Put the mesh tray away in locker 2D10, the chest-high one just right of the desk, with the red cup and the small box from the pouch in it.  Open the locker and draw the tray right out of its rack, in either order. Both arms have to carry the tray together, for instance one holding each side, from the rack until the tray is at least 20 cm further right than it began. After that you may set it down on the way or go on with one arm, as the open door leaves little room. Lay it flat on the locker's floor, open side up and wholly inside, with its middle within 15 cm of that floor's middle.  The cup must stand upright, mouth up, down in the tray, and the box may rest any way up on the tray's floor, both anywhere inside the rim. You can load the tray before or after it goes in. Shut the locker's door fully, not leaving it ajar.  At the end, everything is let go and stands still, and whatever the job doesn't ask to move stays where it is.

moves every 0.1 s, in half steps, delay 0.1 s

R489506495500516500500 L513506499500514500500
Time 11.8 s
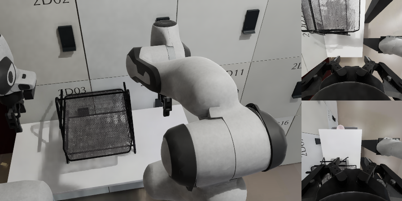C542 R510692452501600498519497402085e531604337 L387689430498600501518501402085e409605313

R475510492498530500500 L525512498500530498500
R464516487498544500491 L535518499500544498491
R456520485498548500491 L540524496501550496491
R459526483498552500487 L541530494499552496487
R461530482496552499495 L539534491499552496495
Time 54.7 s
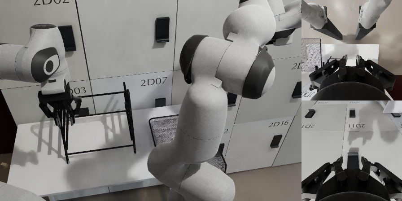C542 R608658533486564576402500482064e542602395 L426687427503599484402500481035e393601323

R497498497
R497500497
R497500497
hold
hold
hold
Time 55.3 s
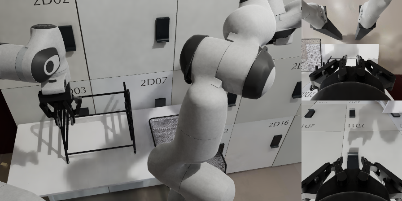C542 R607658533486564576402500482064e542602395 L426687427503599484402500482035e393601323

hold
R495512511
R492524525
R488534538
R490542549
R495542550
R499536551
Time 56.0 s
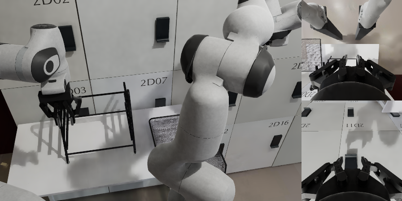C542 R605662536484564575402499481064e543603398 L426687427503599484402500482035e393601323

R501530546
R502522542
R502512532
R502506523
R504500516501504496460
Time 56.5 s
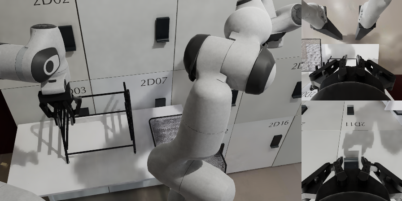C542 R604667542484564575402498480064e545606402 L426687427503599484402500482035e393601323

R503498513501504496460
R503500511501504496460
R497502512500502498460
R497502512500502498460
R497502512500502498460
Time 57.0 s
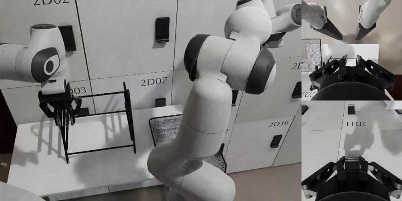C542 R605667542485564575402499481049e545606403 L426687427503599484402500482035e393601323

R497502512
R497502512
R497502512
R497502512
R497502503500504498490
R497502495500508498490
R499502471500516498490
R501502447500526498490
R500502418500536498490
R497502390498544500490
R497502392498540501490
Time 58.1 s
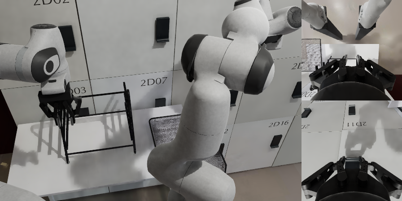C542 R605667539491563577401500488049e543604399 L426687427503599484402500482035e393601323

R491504382498542501490
R485504379498544501490
R484504391498538501490
R477504387497540503490
R473504386497542503490
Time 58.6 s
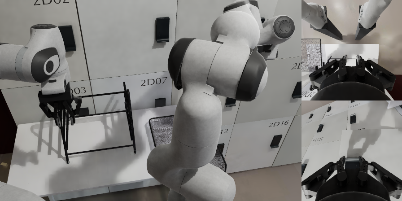C542 R604667523507563577400501509049e534599387 L426687427503599484402500482035e393601323

R472504398497538503490
R465504394499540504490
R460504391500540502490
R461504401499536504490
R453504399499538504490
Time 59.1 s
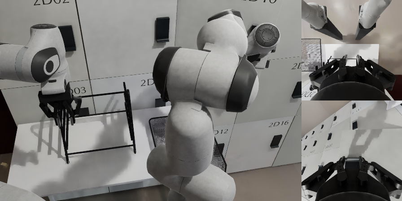C542 R601667509523563574404501529049e525597376 L426687427503599484402500481035e393601323

R448504396499540504490
R451504407499536504490
R446504406501538502490
R444504411501536502490
R443504417501534502490
